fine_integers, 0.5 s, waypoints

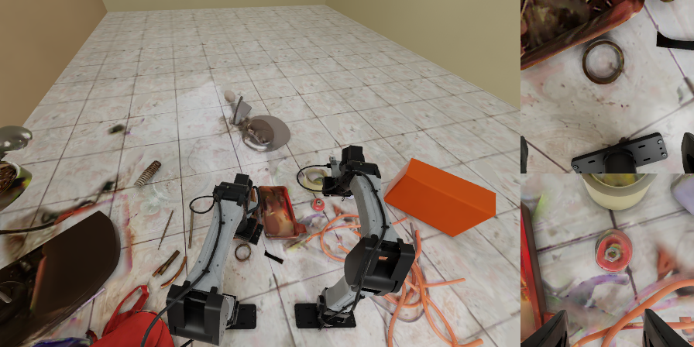R 382 -217 197, 39 2 -92, 1 -100 -2, 48. L 208 123 182, -1 -2 -100, -34 -94 2, 98. Camera -66 76 841, 64 -3 -77, -1 -100 3
38167,-21695,19681,-30562,-5,-6138,4815,20796,12292,18230,30726,-5367,-76,9820

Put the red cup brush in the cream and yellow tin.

42393,-21958,11370,-30631,117,-6753,4806,20946,12121,7684,30935,-5258,-152,9820
